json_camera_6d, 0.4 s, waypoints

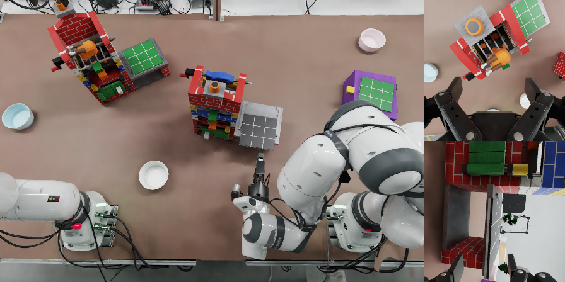R 185 67 970, 14 -87 47, -8 -48 -87, 59. L -466 -398 740, 4 32 95, 100 5 -6, 88. Camera 1063, 0 -32 -95
{"right": {"position": [0.185, 0.067, 0.970], "rotation": [-0.986, -0.087, 0.140, -0.082, -0.481, -0.873], "gripper": 0.059}, "left": {"position": [-0.466, -0.398, 0.740], "rotation": [0.061, -0.945, 0.321, 0.997, 0.045, -0.057], "gripper": 0.088}}

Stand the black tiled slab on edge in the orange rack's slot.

{"right": {"position": [0.174, 0.062, 0.980], "rotation": [-0.999, -0.031, 0.012, -0.001, -0.331, -0.944], "gripper": 0.058}, "left": {"position": [-0.466, -0.398, 0.740], "rotation": [0.061, -0.945, 0.321, 0.997, 0.045, -0.057], "gripper": 0.088}}
